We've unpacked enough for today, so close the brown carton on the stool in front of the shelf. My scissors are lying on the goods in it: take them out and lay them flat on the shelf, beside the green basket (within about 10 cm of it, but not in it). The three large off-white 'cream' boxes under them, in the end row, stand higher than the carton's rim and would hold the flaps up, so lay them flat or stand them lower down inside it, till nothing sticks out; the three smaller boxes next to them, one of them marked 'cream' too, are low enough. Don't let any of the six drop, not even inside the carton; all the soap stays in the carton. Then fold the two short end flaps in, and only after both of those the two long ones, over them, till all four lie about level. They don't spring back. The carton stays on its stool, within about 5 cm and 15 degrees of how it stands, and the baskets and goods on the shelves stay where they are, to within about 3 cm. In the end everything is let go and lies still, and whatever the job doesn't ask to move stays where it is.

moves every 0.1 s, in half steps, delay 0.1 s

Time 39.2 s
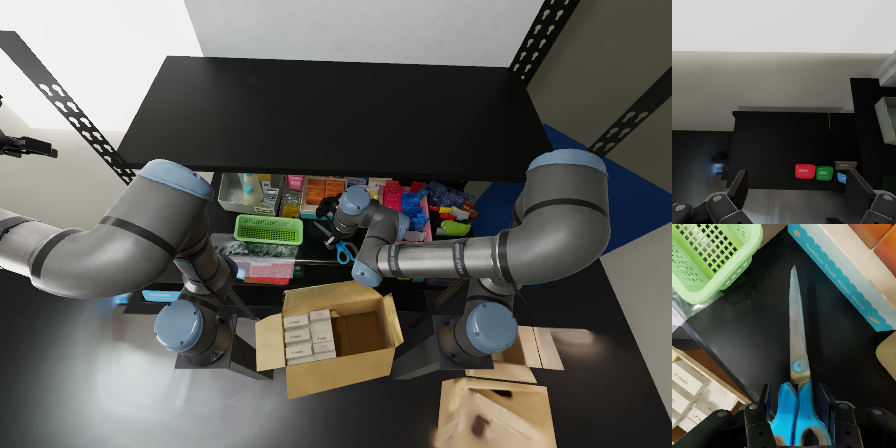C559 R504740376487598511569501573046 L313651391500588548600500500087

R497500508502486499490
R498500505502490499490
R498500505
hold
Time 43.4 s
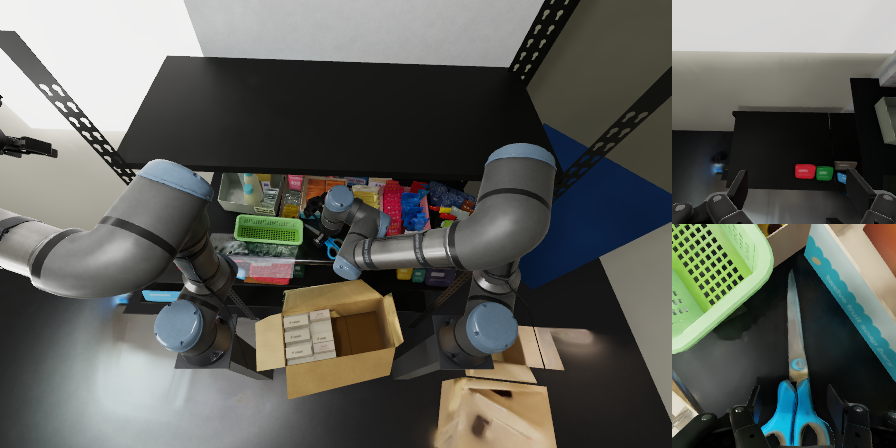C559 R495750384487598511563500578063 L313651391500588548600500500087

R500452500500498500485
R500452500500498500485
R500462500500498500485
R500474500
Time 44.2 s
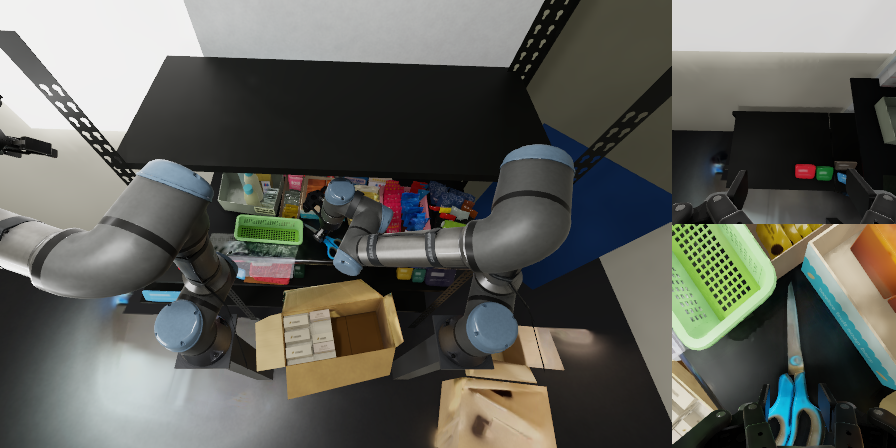C559 R495742384486598511562500578047 L313651391500588548600500500087

R498500501
hold
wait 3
R500504496499502498500
R497504490499506498500
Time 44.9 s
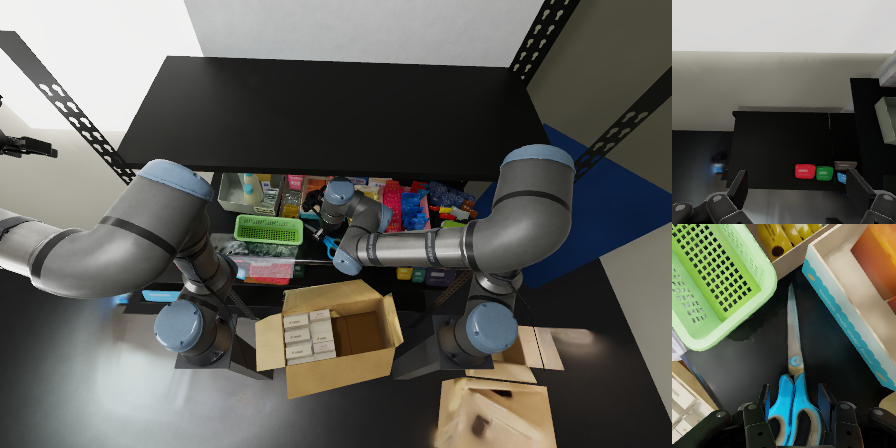C559 R494742385486598511562500578047 L313651391500588548600500500087

R493506479498510496500
R489508463495518496500
R485510449496524493500
R482514435495530491500
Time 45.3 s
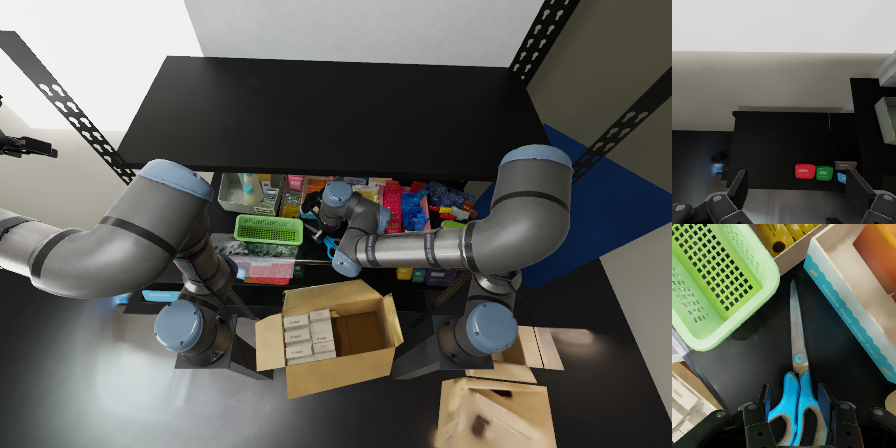C559 R494743382488599510566500575047 L313651391500588548600500500087

R480516423495536491500
R478518410496542488500
R479518400498548488500
R482520392500552487500
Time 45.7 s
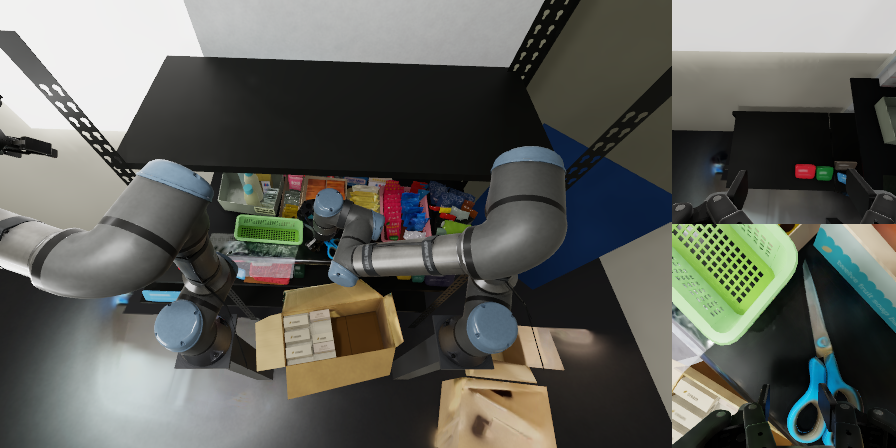C559 R491745372494599510577498563047 L313651391500588548600500500087

R485520386502556486500
R488518382506558486500
R492518380508558485500
R496516380510558486500
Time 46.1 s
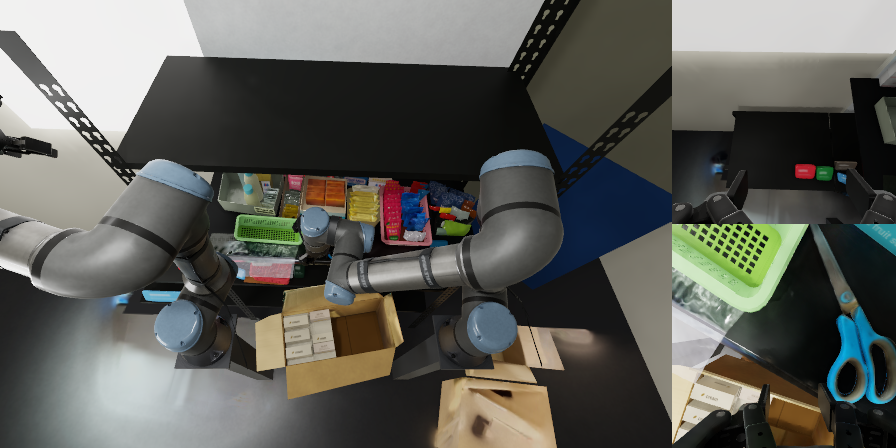C559 R489747357504599511591492541047 L313651391500588548600500500087

R499514381514558488500
R503512385517558489500
R505510389519556490500
R511508395520554492500
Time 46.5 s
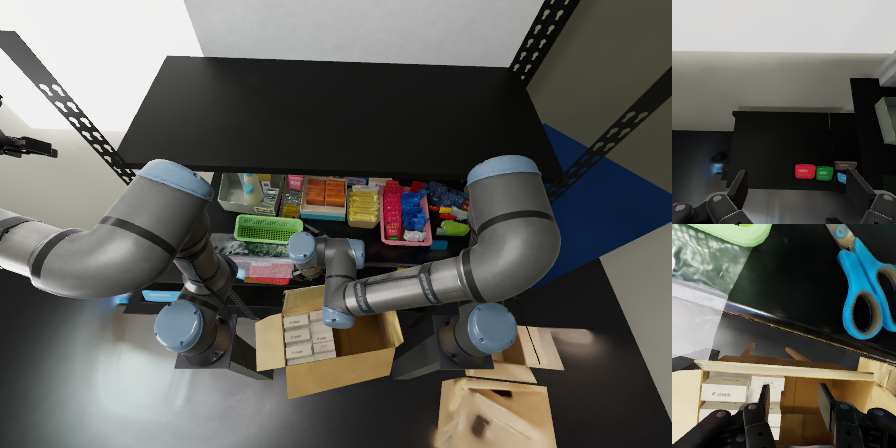C559 R489749344511598515597486520048 L313651391500588548600500500087

R512506401521550493500
R512504410522546495500
R512504419521542498500
R513502430520536499500
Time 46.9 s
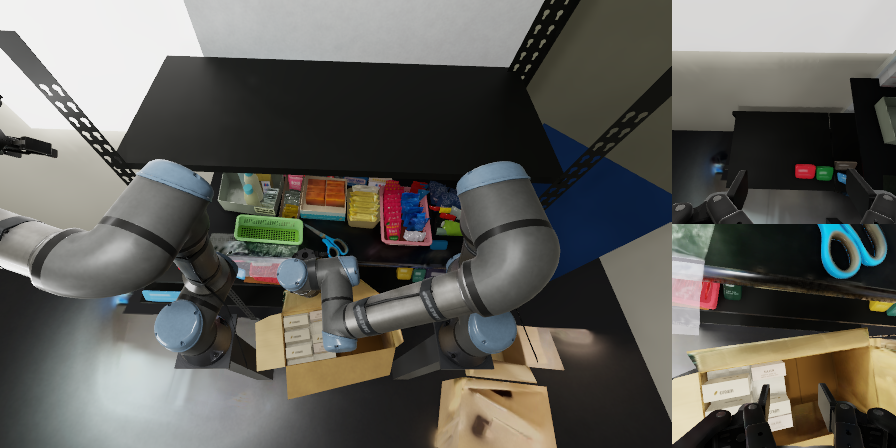C559 R490750333518596520598482498048 L313651391500588548600500500087

R512502442518530500500
R510500454513524500500
R507500467512518501500
R505498479507512501500
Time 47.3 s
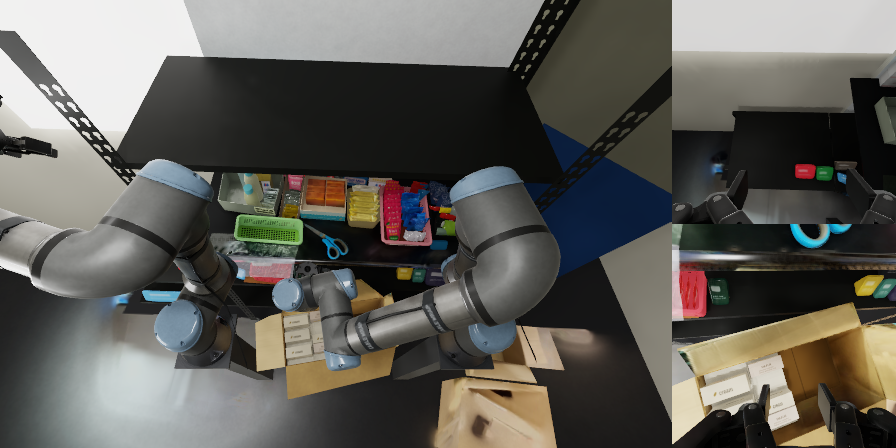C559 R491750326521595525597483485048 L313651391500588548600500500087

R503498489504506500500
R502498495
hold
hold
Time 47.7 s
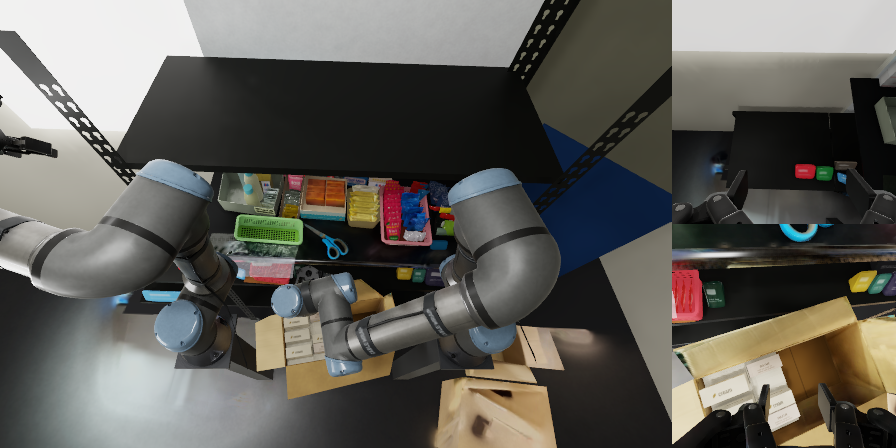C559 R491750325521594526597483482048 L313651391500588548600500500087

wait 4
R499502498500502500500
R493510495501510502500
R483522489501520502500
R473538483502534504500
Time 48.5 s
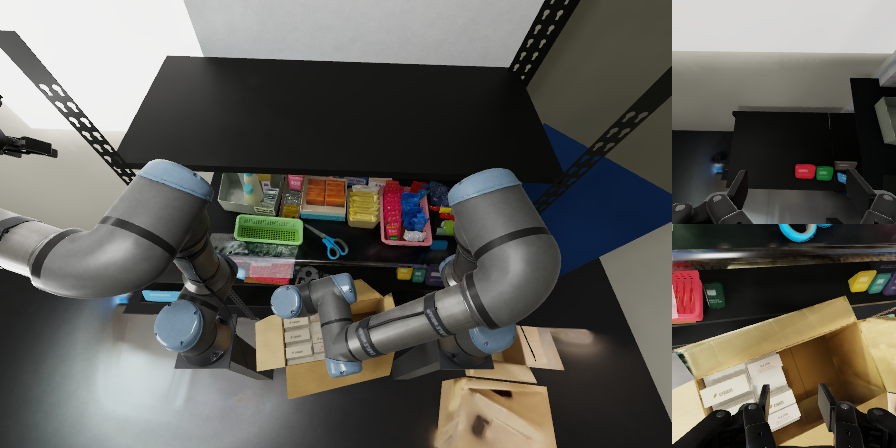C559 R491750325522594526597483480048 L313651391500588548600500500087

R460556476505548504500
R450572470505560504500
R443586464507572505500
R439600462509580504500
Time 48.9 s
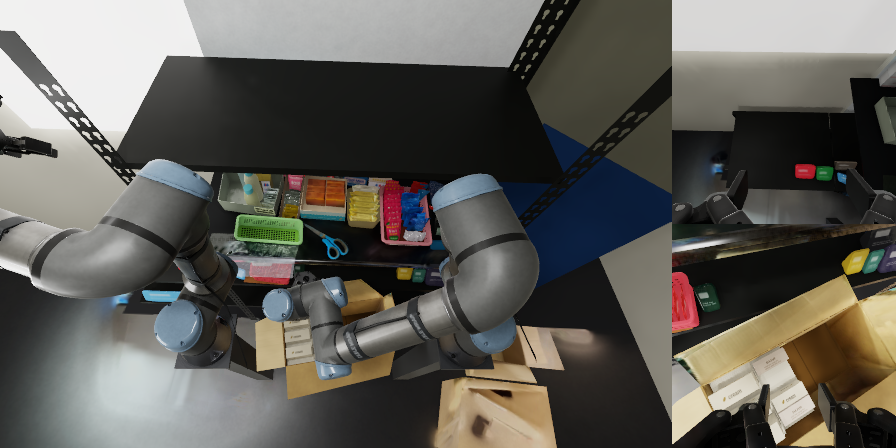C559 R485758321525594522589486457048 L313651391500588548600500500087

R438614458511586503500
R438624458513592502500
R441632456513594500500
R446636458515594499500
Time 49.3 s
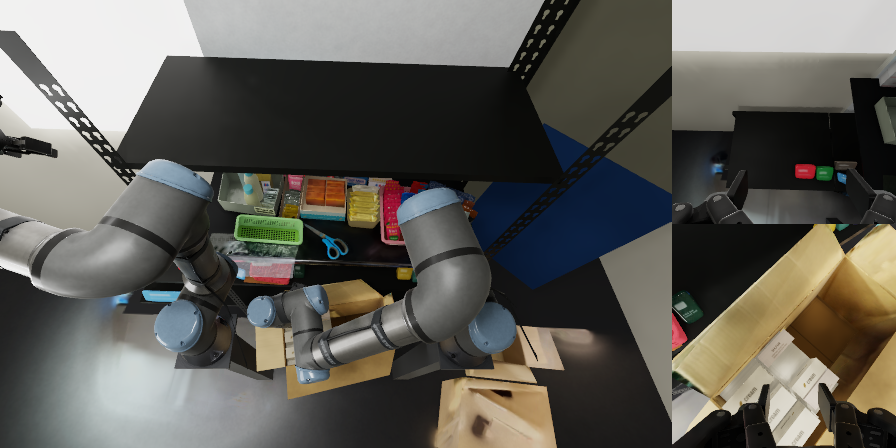C559 R478770316530594517571490430048 L313651391500588548600500500087

R452636460517590498500
R459632465517584498500
R465624468516576496500
R474612473516566496500
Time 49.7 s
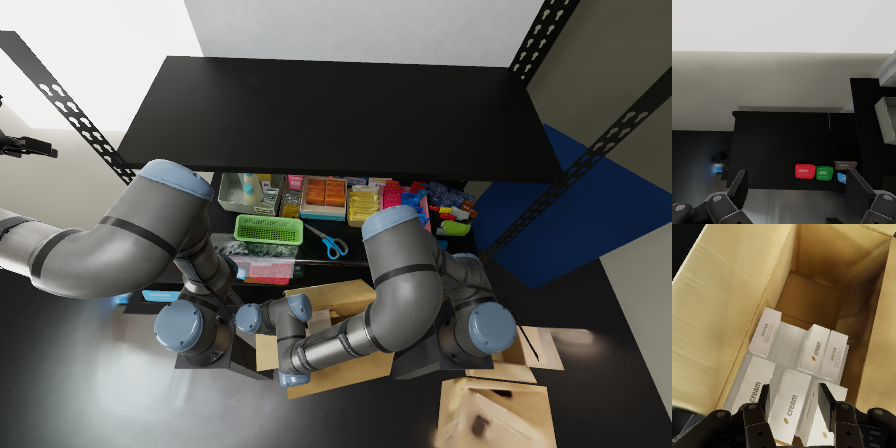C559 R472786311536593511541495409048 L313651391500588548600500500087

R480592479513554495500
R487570484510540497500
R493546490505526497500
R497528495504516498500
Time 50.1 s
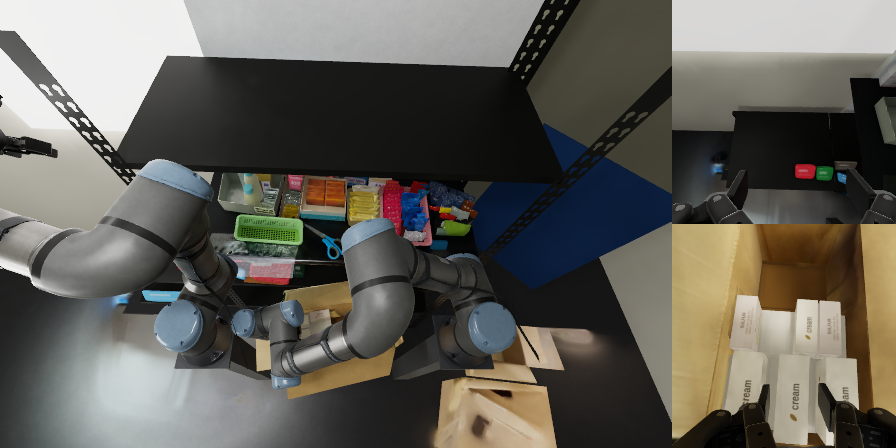C559 R470796309539592508520499402048 L313651391500588548600500500087

R499516498502508499500
R500510500
R503506501
R503506501
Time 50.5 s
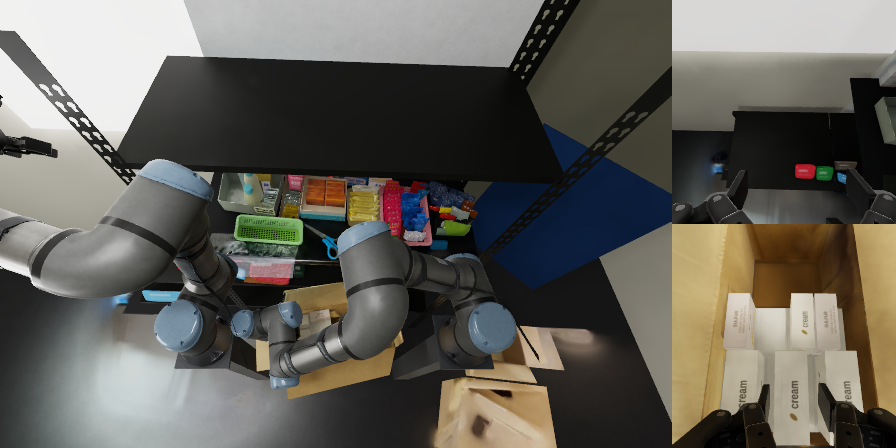C559 R469797308540591507517500402048 L313651391500588548600500500087

R501504502
hold
hold
hold
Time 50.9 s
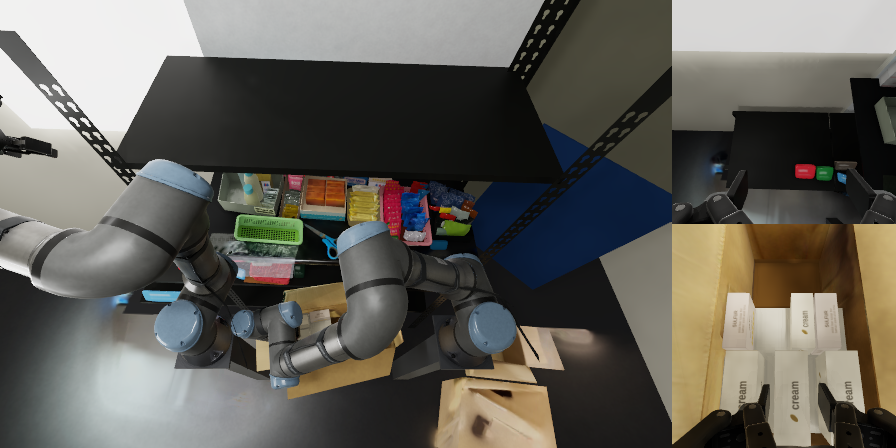C559 R470798309540591507517500401048 L313651391500588548600500500087

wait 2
R500510500500502500500
R498520501
R498530501
R498536501
R498540501
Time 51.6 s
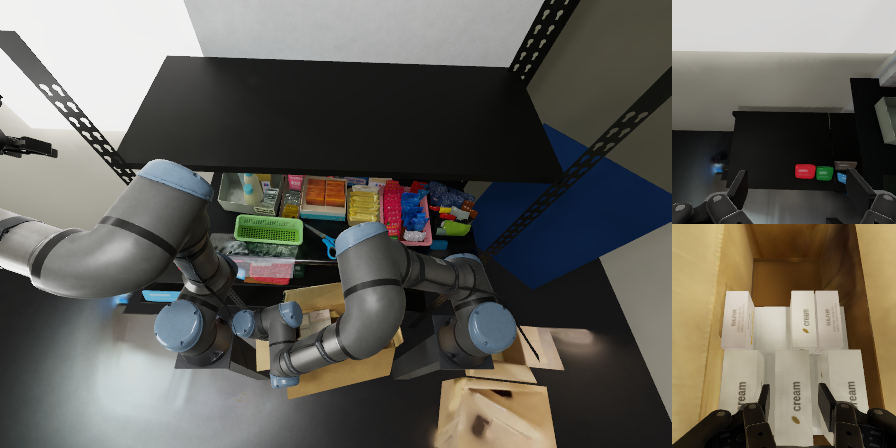C559 R470801309540591507516500401048 L313651391500588548600500500087

R500542500
R500532500
R500522500
R500512500
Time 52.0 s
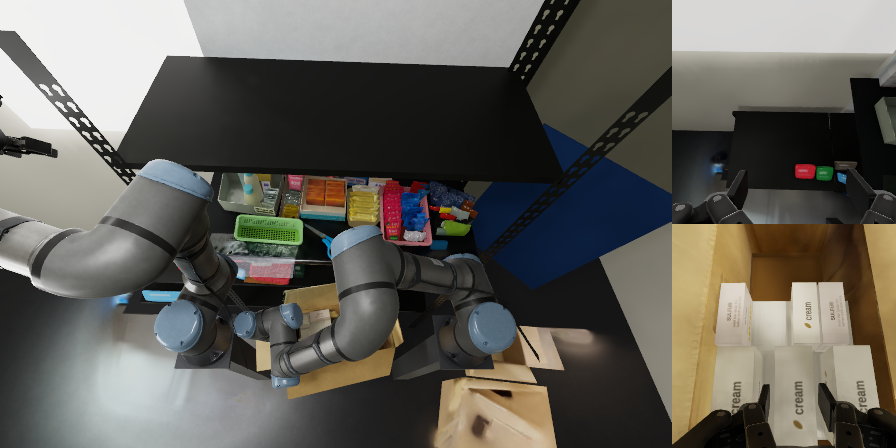C559 R470805309540591507516500401048 L313651391500588548600500500087

R500506500
hold
hold
R500498500500502500460
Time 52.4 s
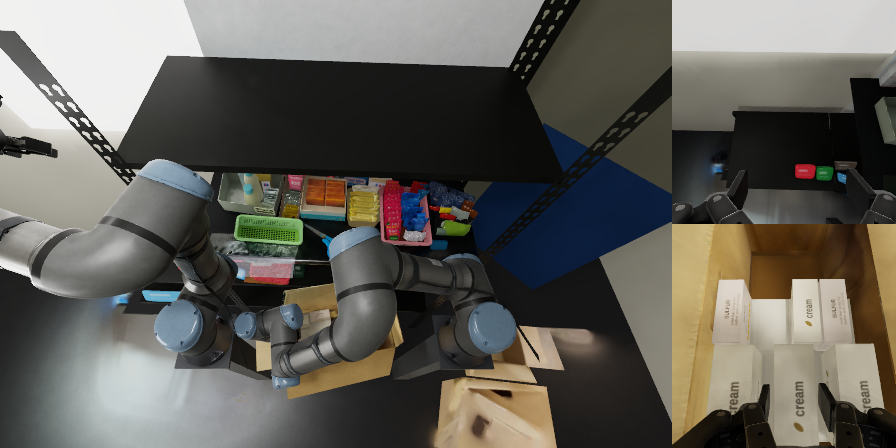C559 R470806309540591507516500401048 L313651391500588548600500500087

R500498500500502500460
R500498500500502500460
hold
R500498500500500500463
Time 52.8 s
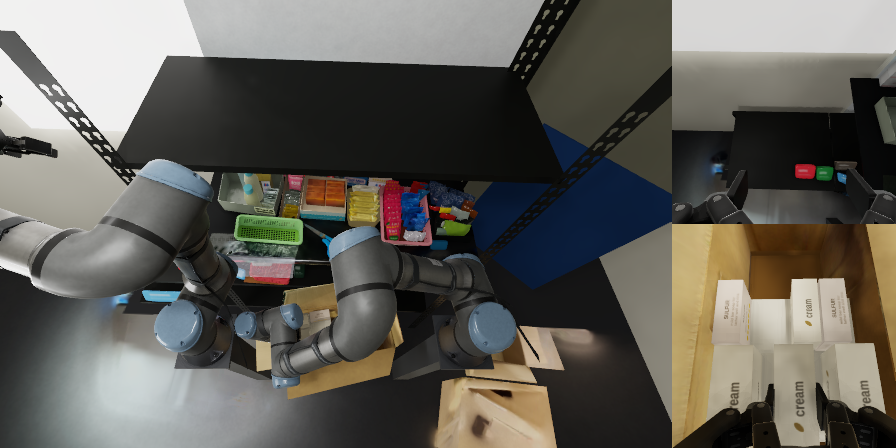C559 R470806309540591506515500401037 L313651391500588548600500500087

R500498500500500500463
R500498500500500500463
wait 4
R500490500
R500480500
R500472500
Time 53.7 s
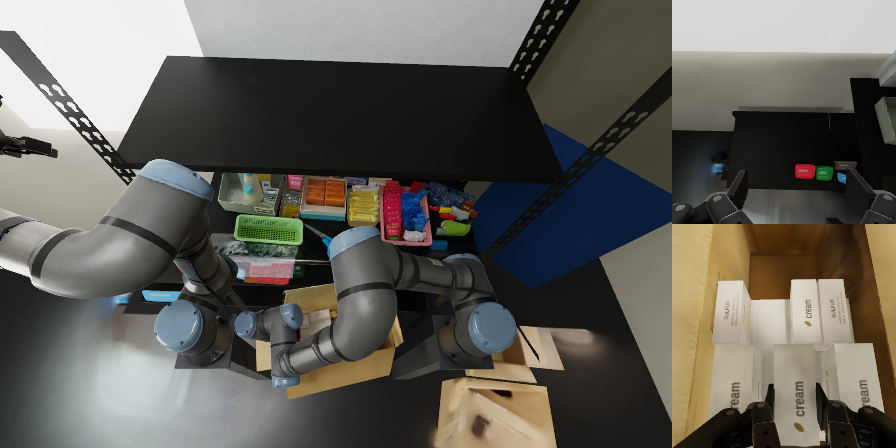C559 R469805309540591506515500401037 L313651391500588548600500500087

R502466499
R503462501
R503460501
R504460500
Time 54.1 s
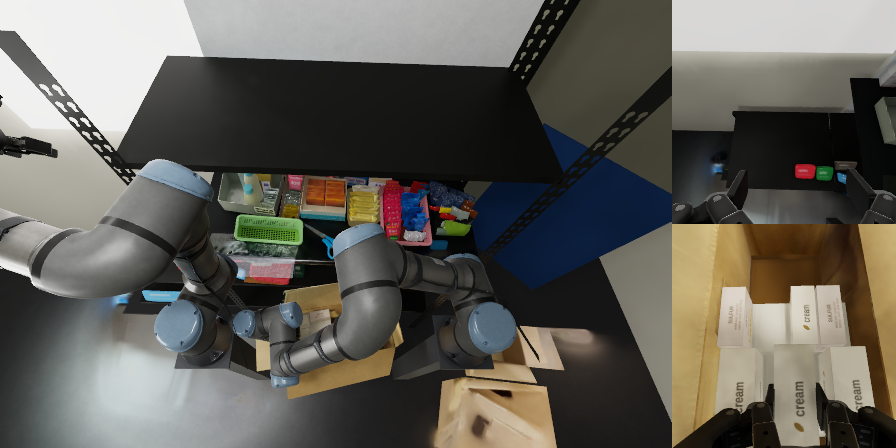C559 R470801309540591506515500401037 L313651391500588548600500500087

R505460502
R507460501
R507460501
R505470502
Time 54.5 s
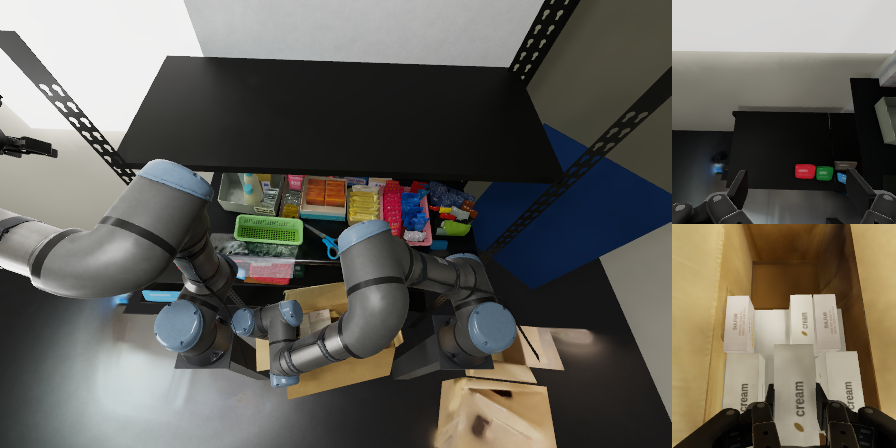C559 R470796309540591506515500401037 L313651391500588548600500500087

R503478501
R503488501
R503494501
hold
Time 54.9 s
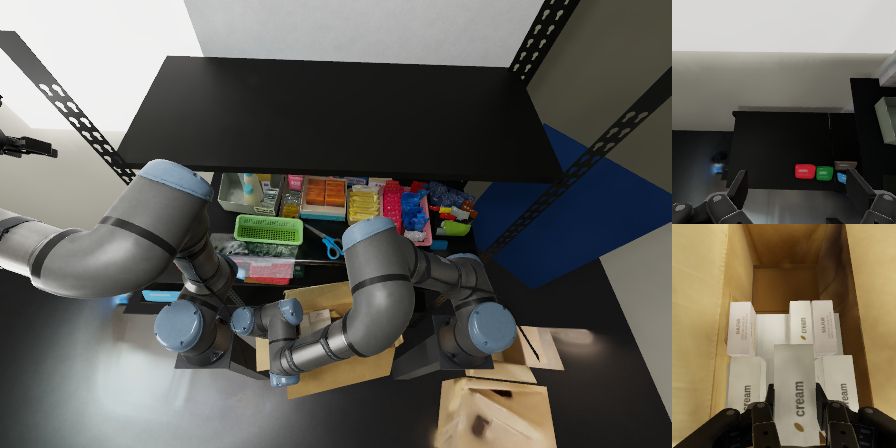C559 R470793309540591506515500401037 L313651391500588548600500500087

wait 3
R509502500
R534502505
R573500509499500503490
R616500514
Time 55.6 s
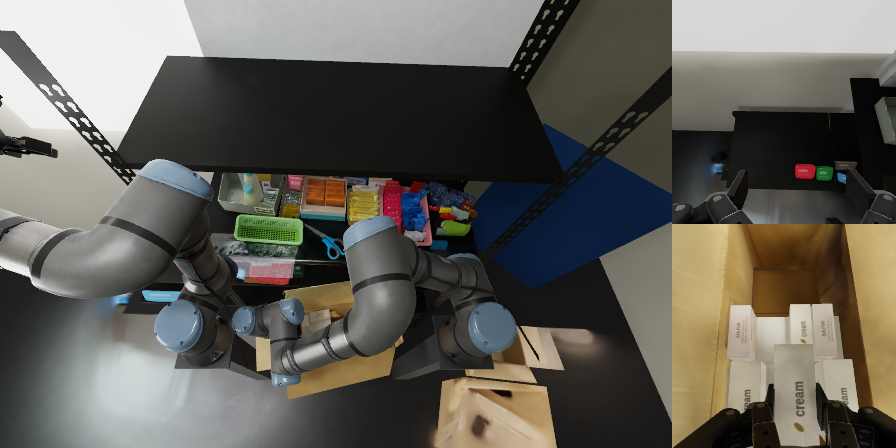C559 R475793310540591506515500401037 L313651391500588548600500500087

R657496520499500507490
R689494525499500507490
R706490528500500509490
R706488528499500507490
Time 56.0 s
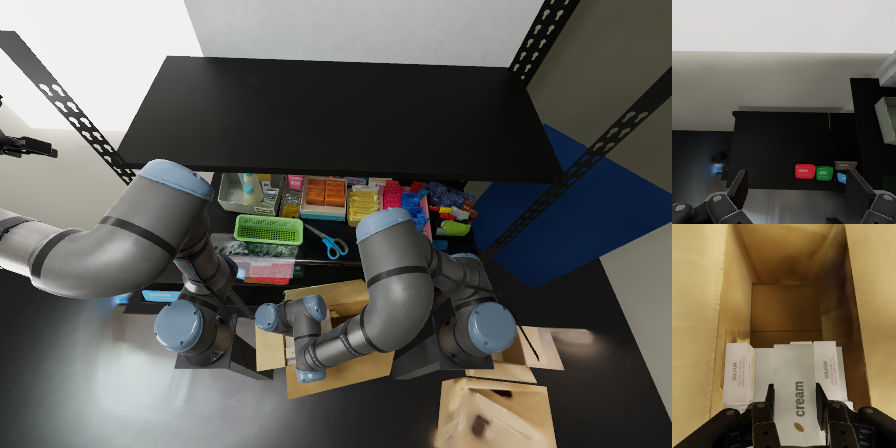C559 R492793312538592506515500401037 L313651391500588548600500500087

R687486526499500507490
R648488520
R600492513
R558494508
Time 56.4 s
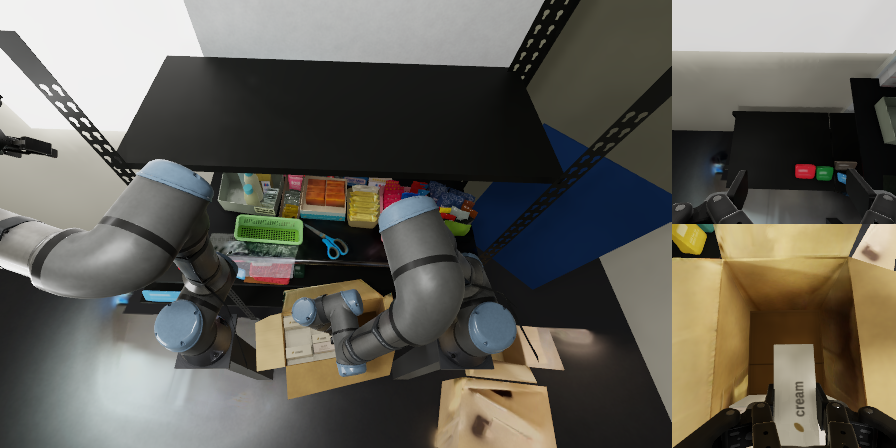C559 R514791315536593506515500401037 L313651391500588548600500500087

R529498503
R512498501
R504500500
hold
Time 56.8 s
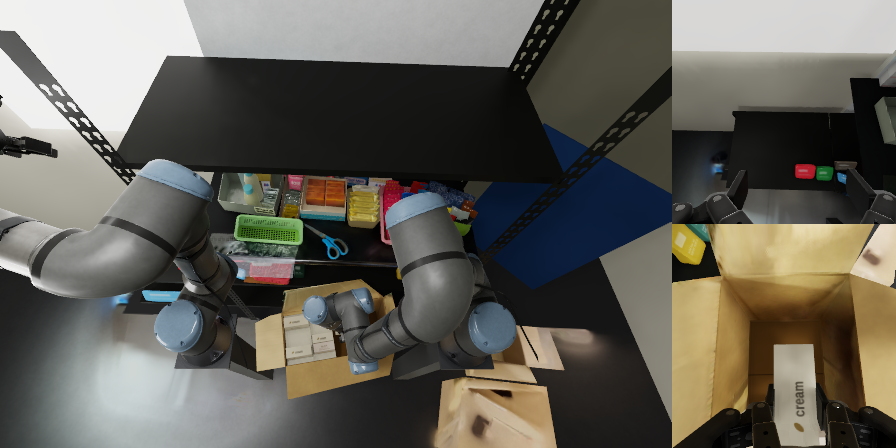C559 R517791316535593506515500401037 L313651391500588548600500500087

hold
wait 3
R500510500
R504536498
R512574498501500497490
